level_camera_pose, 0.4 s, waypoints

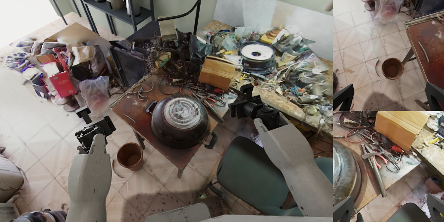R 328 644 440, -9 63 77, 97 -13 22, 90. L -305 626 302, -35 76 55, 84 0 54, 89. Base. Head -12 58. Camera 915, -2 85 53, 100 2 0
R582661360491563577597487522090 L424656326465576555584500554089 B500500500 E500500

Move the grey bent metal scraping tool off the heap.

R582661360491563577597487522089 L424656326465577554584499555089 B518492511
